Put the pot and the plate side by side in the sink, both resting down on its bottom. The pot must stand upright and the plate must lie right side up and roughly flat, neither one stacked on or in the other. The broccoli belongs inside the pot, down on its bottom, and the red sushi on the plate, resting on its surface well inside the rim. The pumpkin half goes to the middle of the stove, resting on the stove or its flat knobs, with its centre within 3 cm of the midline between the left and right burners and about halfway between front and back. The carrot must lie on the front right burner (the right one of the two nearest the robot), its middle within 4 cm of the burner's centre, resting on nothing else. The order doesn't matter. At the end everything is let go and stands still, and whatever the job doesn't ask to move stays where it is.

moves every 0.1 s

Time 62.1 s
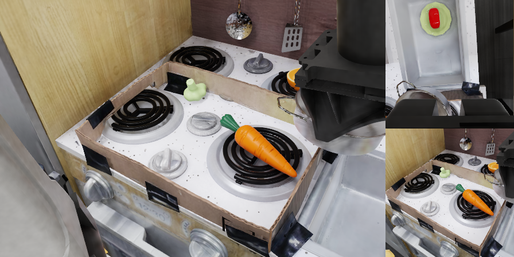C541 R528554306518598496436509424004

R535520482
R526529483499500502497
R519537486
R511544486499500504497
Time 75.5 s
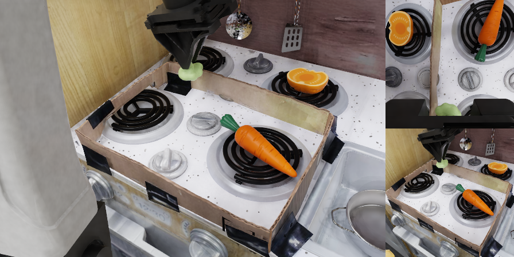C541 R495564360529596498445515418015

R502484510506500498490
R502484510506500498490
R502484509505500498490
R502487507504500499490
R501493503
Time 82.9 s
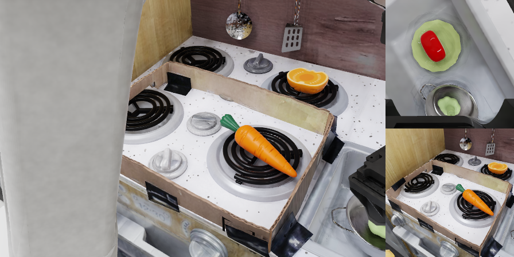C541 R553585308526596488413518455050

R508452509496476490500
R507452511496474490500
R504453513495472490500
R503454515495472490500
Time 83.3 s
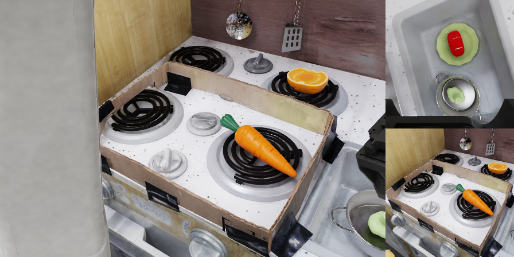C541 R553576311534593491427520435050

R500457518495472490500
R498460521495472490500
R495465523495472491500
R494468524495472491500
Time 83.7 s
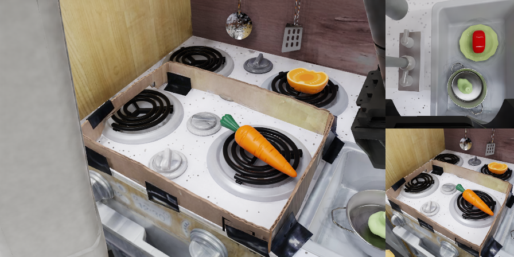C541 R550570318541591496449520416050

R492474524494472492500
R491479524494472492500
R494481526495473492500
R496482527495473491500
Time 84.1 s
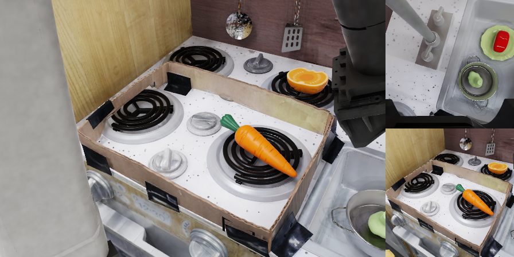C541 R546569326544590502474515405050

R496482528496473491500
R497483529496473490500
R498483530496473490500
R498483531496473490500
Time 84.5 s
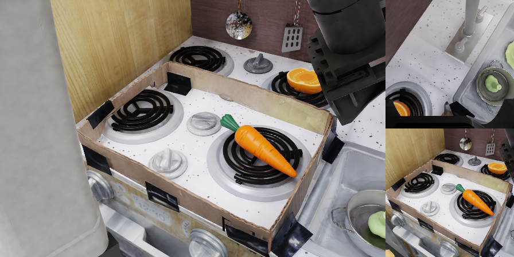C541 R543567336549586511501512401050

R498484532497473490500
R499485534497473490500
R498487534496473491500
R496489533496472492500
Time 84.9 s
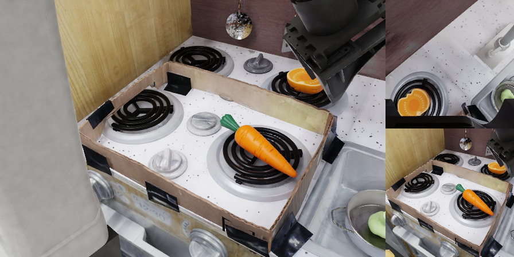C541 R541566345552583521527507404050

R499489524497479494500
R499489523498481494500
R499489523499482494500
R498489525499482495500
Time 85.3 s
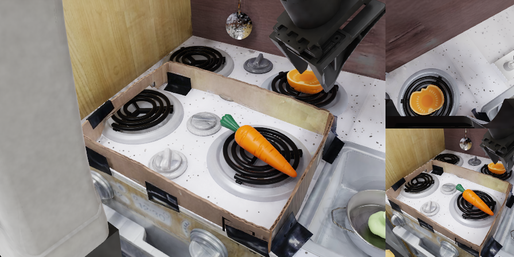C541 R540566350552581526542502409050

R499490521500485496500
R500490518500487496500
R499491516500488497500
R498492517500488497500
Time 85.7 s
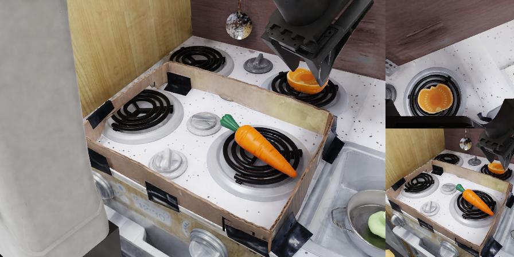C541 R538567354550581530553498415050

R499492518500488497500
R499491518500488497500
R499491517500489497500
R501490515501491498500
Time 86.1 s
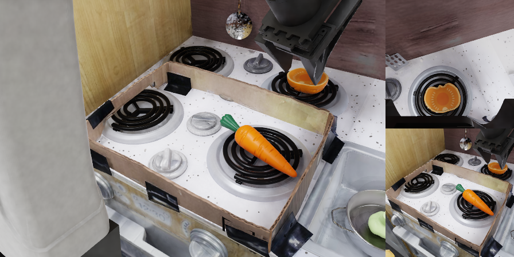C541 R537568356549581531559495420050

R502489512502493498500
R503488511503495498500
R503488510503496499500
R503489509503496499500
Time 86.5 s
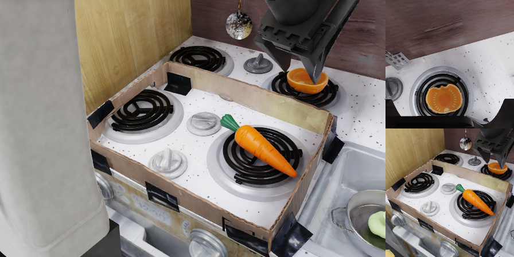C541 R537568357549581532561494421050

R503489509503497499500
R502490507502497499500
R502493505
R501497502
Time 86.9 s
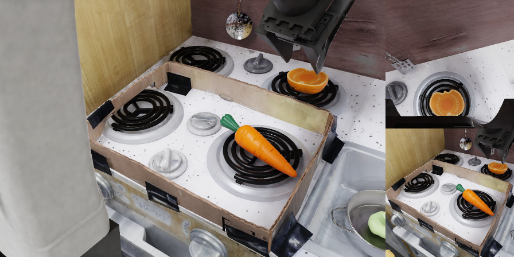C541 R537565359549580535564495423050

hold
hold
hold
R511503507500504499524
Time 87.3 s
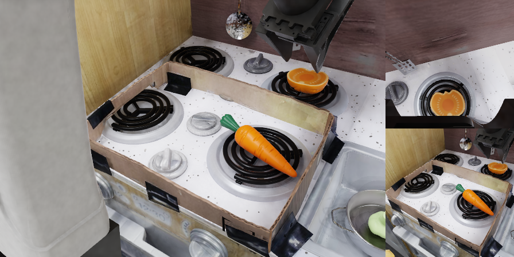C541 R538565360549580536564495423056

R520506514501506499524
R520507514501506499512
R510514503499505500500
R504516496499505500500
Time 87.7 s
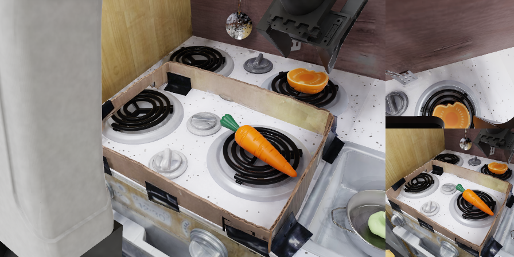C541 R541567364549580536564496423074

R502517492498505501500
R500520489497504502500
R498523487496504502500
R499524487496504502500
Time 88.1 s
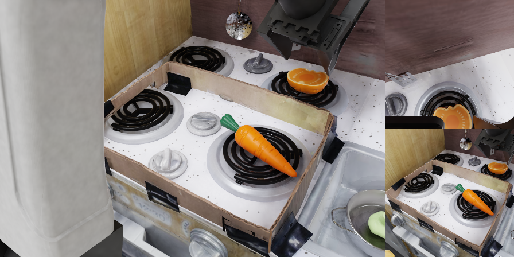C541 R541569365549580536563496423074

R500523489497504501500
R501521490498504501500
R502519491498504501500
R503518492498504501500
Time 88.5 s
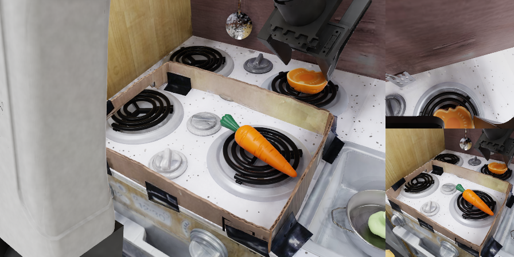C541 R541571365549579536563496423074

R503516492498504501500
R502515491498504501500
R502513490498504501500
R501512490498504501500
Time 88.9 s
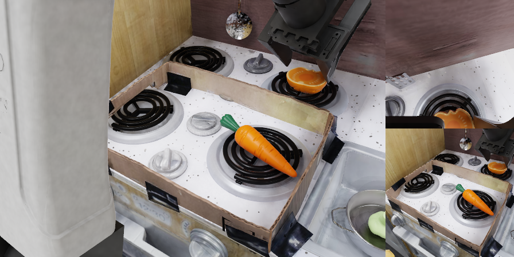C541 R542572366549579536563496423074

R501512489498504501500
R501512489498504501500
R501511490497504501500
R501507493498503501500
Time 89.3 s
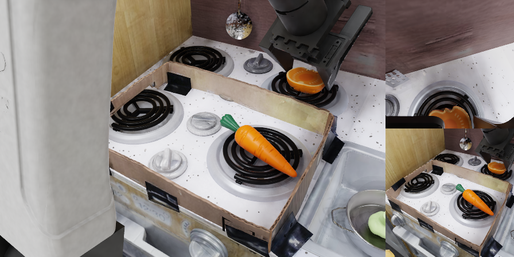C541 R542575364550580534561495421074

R500503497
R499501498
hold
hold
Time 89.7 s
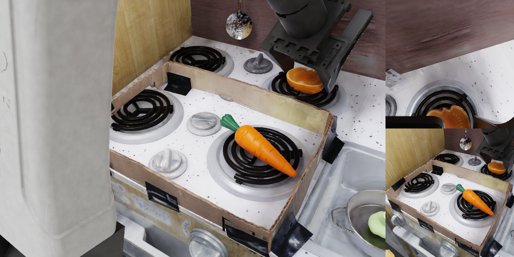C541 R542575363550580533560495420074

hold
hold
R500500500500499500460
R500500500500499500460
R500500500500500500460
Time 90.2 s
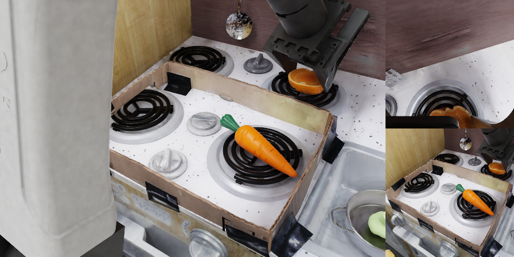C541 R542575363550580533560495420062

R500500500500500500460
R500500500500500499460
R500500500500500499460
R502492503501500498490
R504483506503500497490
R505473507504500497490
